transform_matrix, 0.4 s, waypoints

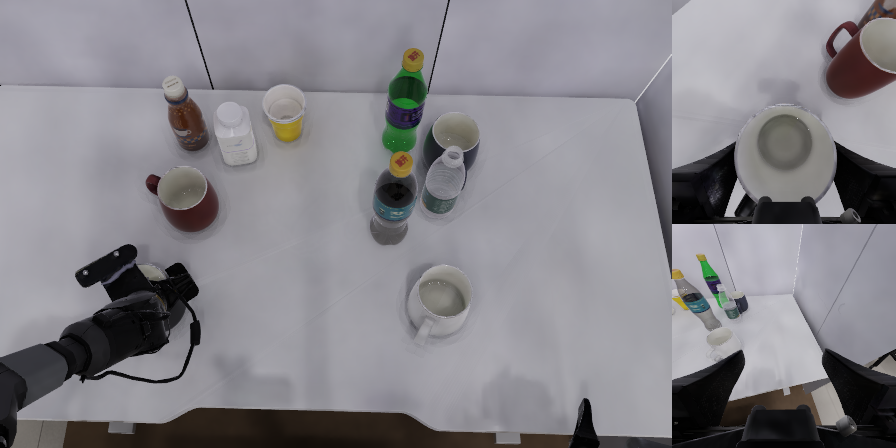R 96 -353 252, 85 -21 -49, -20 -98 7, 100. L 273 260 65, 40 25 -88, 59 -81 4, 91. Camera 17 -29 947, 40 1 -92, 4 -100 0
right matrix: 0.492 -0.198 0.848 0.096 -0.034 -0.977 -0.209 -0.353 0.870 0.074 -0.487 0.252; gripper: 0.100
left matrix: 0.700 0.591 0.400 0.273 0.536 -0.806 0.251 0.260 0.471 0.039 -0.881 0.065; gripper: 0.091

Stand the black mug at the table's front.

left matrix: 0.715 0.582 0.388 0.271 0.508 -0.813 0.283 0.267 0.480 -0.005 -0.877 0.051; gripper: 0.050
